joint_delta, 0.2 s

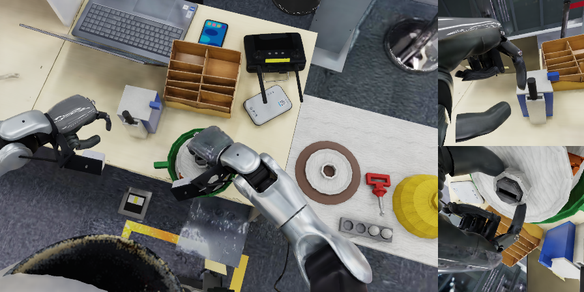R joints -43 -5 61 -71 58 22 -7, 365 14 121, -1 2 -100, 43 90 1, 45, tips 70 123 85, 20 169 114, 8 114 53, -11 115 52, -33 111 53. L joints -20 54 -35 -113 -27 -17 6, 345 254 209, 6 -35 -94, -80 54 -25, 24, tips 46 -113 92, 15 -139 114, -6 -101 57, -21 -103 55, -45 -99 55. Camera 157 -85 1002, 28 7 -96, 26 -97 0

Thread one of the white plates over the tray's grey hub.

R500500500500500502500505t500499501i500499500 L500500500500500500500502t500500500
